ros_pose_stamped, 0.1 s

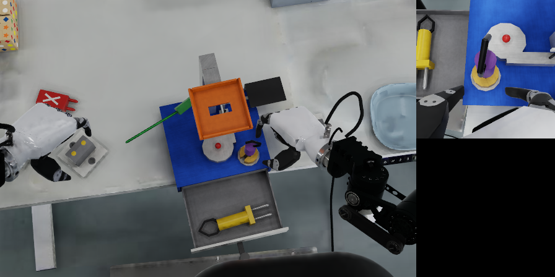R 400 -82 78, -13 62 -77, 98 20 0, 47, tips -15 111 193, -15 183 201, -26 128 150, -48 134 144, -69 139 137. L 380 249 170, -23 -50 -84, 90 -43 1, 76, tips 57 108 194, 58 203 200, 60 136 146, 80 139 136, 101 145 128. Camera 95 35 1181, 29 -1 -96, -5 -100 0
right_pose: {position: {x: 0.4004, y: -0.0822, z: 0.0784}, orientation: {x: -0.595, y: -0.729, z: -0.213, w: 0.264}}
right_gripper: {position: 0.0467}
right_thumb: {thumb_x: -0.0147, thumb_y: 0.1113, thumb_z: 0.1931}
right_index: {index_x: -0.0150, index_y: 0.1828, index_z: 0.2008}
right_middle: {middle_x: -0.0263, middle_y: 0.1277, middle_z: 0.1498}
right_ring: {ring_x: -0.0478, ring_y: 0.1342, ring_z: 0.1436}
right_little: {little_x: -0.0688, little_y: 0.1395, little_z: 0.1375}
left_pose: {position: {x: 0.3796, y: 0.2487, z: 0.1699}, orientation: {x: 0.810, y: 0.511, z: -0.240, w: 0.157}}
left_gripper: {position: 0.0765}
left_thumb: {thumb_x: 0.0567, thumb_y: 0.1077, thumb_z: 0.1936}
left_index: {index_x: 0.0577, index_y: 0.2031, index_z: 0.2004}
left_middle: {middle_x: 0.0598, middle_y: 0.1355, middle_z: 0.1463}
left_ring: {ring_x: 0.0798, ring_y: 0.1394, ring_z: 0.1364}
left_little: {little_x: 0.1007, little_y: 0.1447, little_z: 0.1285}

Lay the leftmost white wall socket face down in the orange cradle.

right_pose: {position: {x: 0.4002, y: -0.0820, z: 0.0784}, orientation: {x: -0.595, y: -0.729, z: -0.214, w: 0.264}}
right_gripper: {position: 0.0525}
right_index: {index_x: -0.0151, index_y: 0.1820, index_z: 0.2009}
left_pose: {position: {x: 0.3897, y: 0.2740, z: 0.1461}, orientation: {x: 0.825, y: 0.511, z: -0.202, w: 0.129}}
left_gripper: {position: 0.0870}
left_thumb: {thumb_x: 0.0565, thumb_y: 0.1051, thumb_z: 0.1933}
left_index: {index_x: 0.0571, index_y: 0.2056, index_z: 0.1998}
